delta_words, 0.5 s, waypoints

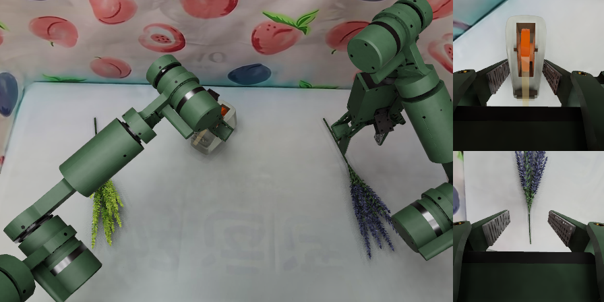R 277 800 429, 6 100 -6, -97 4 -26, 70. L -32 870 508, 19 95 26, 80 1 -60, 57. Camera 921, 0 89 46, 100 0 0

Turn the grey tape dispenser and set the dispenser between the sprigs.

R right 0 tipaway 0 open 2 L right 6 down 1 near 75 cw 34 tipleft 1 close 41
